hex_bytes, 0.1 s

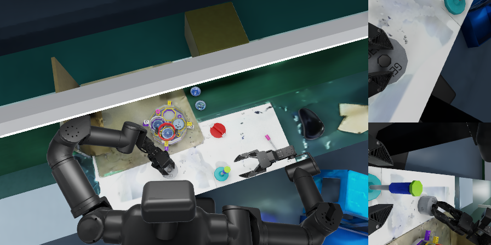R 261 1164 168, -84 48 -24, -28 0 96, 65. L -70 1262 169, 42 82 -39, -69 0 -72, 39. Camera 1329, 0 95 32, 100 -1 0

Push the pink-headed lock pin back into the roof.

8008008008008008006BF8007F57E9800800800A0C
